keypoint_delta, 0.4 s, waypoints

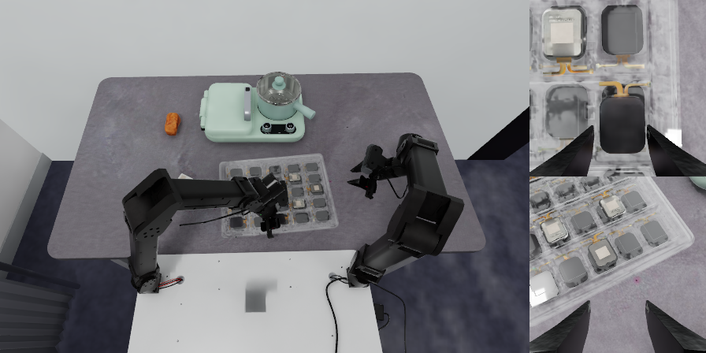R 287 790 433, -57 79 22, 36 0 93, 43. L 49 892 336, 41 91 5, 11 0 -99, 41. Camera 916, 1 88 48, 100 -2 0

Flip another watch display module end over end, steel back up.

R500500500495500489504500511 L500501499497499512500500486
